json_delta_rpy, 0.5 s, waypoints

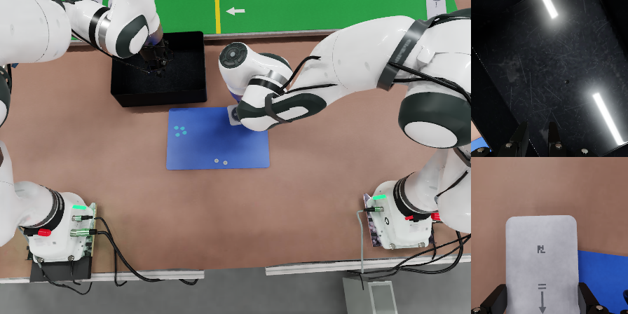R 312 -90 67, 6 -21 -98, -99 -14 -3, 73. L 442 218 124, 2 3 -100, 89 -46 0, 23. Camera -158 -8 1029, 31 -1 -95, -4 -100 0

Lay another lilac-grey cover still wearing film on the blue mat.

{"right": {"position": {"x": -50.5, "y": 58.1, "z": -24.0}, "rotation": {"roll": -0.3, "pitch": 1.8, "yaw": -6.9}, "grip": 0.67}, "left": {"position": {"x": -46.9, "y": 4.3, "z": 4.8}, "rotation": {"roll": 0.3, "pitch": 0.4, "yaw": 8.1}, "grip": 0.25}}
